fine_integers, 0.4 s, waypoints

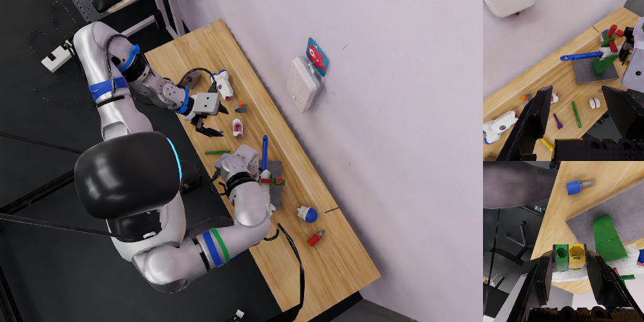R 219 4 123, -4 -28 -96, 79 58 -20, 36. L 203 182 213, 67 -38 -64, -49 -87 -1, 60. Camera 148 -161 1067, 8 26 -96, 95 -30 0
21874,416,12286,13410,27166,-4134,3598,20323,18154,21279,25776,-6835,12143,6010

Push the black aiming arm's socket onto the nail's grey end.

22006,831,12431,13286,27202,-3907,0,20320,18129,21275,25777,-6855,12140,6045
